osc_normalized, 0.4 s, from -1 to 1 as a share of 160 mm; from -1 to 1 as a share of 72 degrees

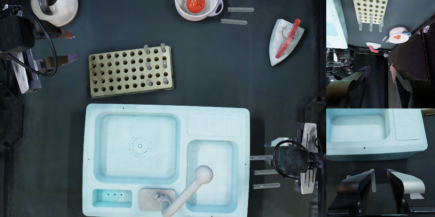R -69 -251 104, 4 61 -79, 100 -7 0, 24. L 145 182 257, 22 -78 -58, 96 26 0, 32. Camera 3 1 875, 4 0 -100, 1 -100 0

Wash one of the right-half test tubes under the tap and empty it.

[-0.116, -0.044, -0.026, 0.022, 0.031, 0.046, 0.17, 0.000, 0.000, 0.000, 0.000, 0.000, 0.000, -0.06]
